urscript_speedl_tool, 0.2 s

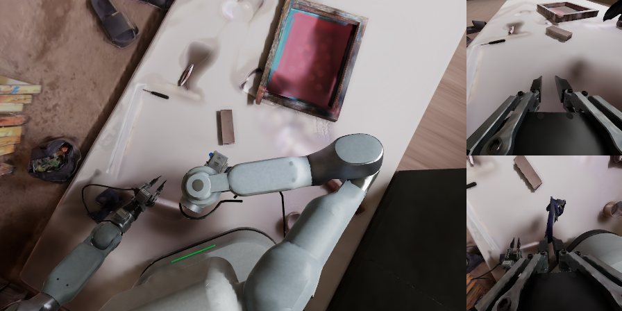R -71 1026 -20, -1 100 0, 86 0 -51, 10. L -279 1253 -13, 53 53 67, 78 1 -62, 25. Camera 1321, 0 100 7, 100 0 0

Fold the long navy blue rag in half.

speedl(in_tool([0.001, -0.051, 0.035, 0.00, 0.00, 0.00]), a=5) # right
rq_move(255) # right
speedl(in_tool([0.001, 0.030, -0.015, 0.19, 0.01, -0.10]), a=5) # left
rq_move(193) # left
